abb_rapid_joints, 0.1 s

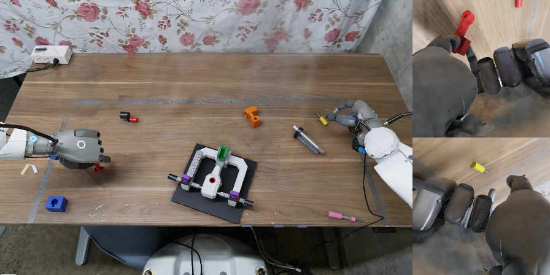R joints -59 -60 -8 -106 19 -37 -5, 609 -405 107, 42 45 -79, -56 81 16, 26, tips -51 -136 238, -49 -170 238, -18 -133 140, 0 -134 138, 15 -145 126. L joints 19 79 52 -91 88 -50 43, 457 318 88, 36 6 -93, 41 -91 10, 8, tips -56 154 214, -58 172 215, -27 150 121, -12 153 121, 8 162 108. Camera 32 1 866, 55 -1 -84, -1 -100 0
T_ROB_R: MoveAbsJ [-59.3,-60.1,-8.1,-106.0,18.9,-36.7,-4.6], vmax, fine, tool0;
T_ROB_R: g_MoveTo 25.7;
T_ROB_R: Set_thumb [-50.6,-135.7,238.3];
T_ROB_R: Set_index [-48.8,-169.5,237.7];
T_ROB_R: Set_middle [-18.1,-133.4,139.5];
T_ROB_R: Set_ring [0.3,-133.8,137.7];
T_ROB_R: Set_little [15.0,-144.6,125.8];
T_ROB_L: MoveAbsJ [19.0,79.5,51.7,-91.5,87.9,-49.8,42.6], vmax, fine, tool0;
T_ROB_L: g_MoveTo 8.3;
T_ROB_L: Set_thumb [-56.4,154.4,214.2];
T_ROB_L: Set_index [-57.6,171.9,215.0];
T_ROB_L: Set_middle [-27.4,149.7,120.9];
T_ROB_L: Set_ring [-11.7,152.8,120.8];
T_ROB_L: Set_little [7.7,162.3,108.2];

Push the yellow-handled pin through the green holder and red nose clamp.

T_ROB_R: MoveAbsJ [-54.8,-56.7,-13.2,-105.5,16.4,-42.5,-8.9], vmax, fine, tool0;
T_ROB_R: g_MoveTo 28.4;
T_ROB_R: Set_thumb [-50.5,-135.9,238.2];
T_ROB_R: Set_index [-48.7,-169.3,237.7];
T_ROB_R: Set_little [14.9,-144.7,125.8];
T_ROB_L: g_MoveTo 0.0;
T_ROB_L: Set_index [-57.5,171.8,215.0];
T_ROB_L: Set_middle [-27.4,149.8,120.8];
T_ROB_L: Set_ring [-11.7,152.7,120.9];
